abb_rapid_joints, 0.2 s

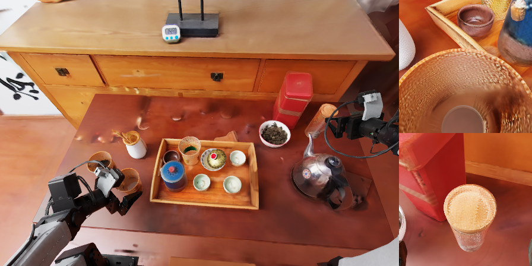R joints -26 100 71 -13 -36 -27, 462 -424 151, 79 27 -55, 31 -95 -2, 97. L joints 20 56 12 -6 47 41, 238 266 46, 65 -54 -52, -63 -78 2, 97. Camera 13 -1 698, 56 6 -83, 6 -100 -3
T_ROB_R: MoveAbsJ [-25.8,100.5,70.9,-12.9,-35.8,-26.8], vmax, fine, tool0;
T_ROB_R: g_MoveTo 96.9;
T_ROB_L: MoveAbsJ [20.3,56.4,11.5,-5.9,47.4,41.0], vmax, fine, tool0;
T_ROB_L: g_MoveTo 97.5;

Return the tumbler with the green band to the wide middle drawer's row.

T_ROB_R: MoveAbsJ [-26.9,101.3,72.8,-14.8,-37.5,-29.1], vmax, fine, tool0;
T_ROB_R: g_MoveTo 98.1;
T_ROB_L: MoveAbsJ [20.2,57.0,11.9,-5.5,46.2,40.3], vmax, fine, tool0;
T_ROB_L: g_MoveTo 98.2;
